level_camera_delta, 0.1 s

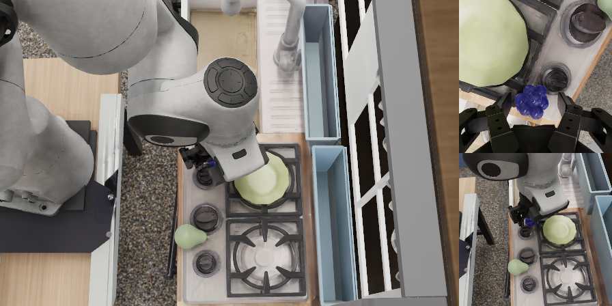R -24 996 297, -8 100 0, -90 -7 -42, 60. Camera 1027, 0 96 29, 100 0 0

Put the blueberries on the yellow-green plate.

R503498504500499498501
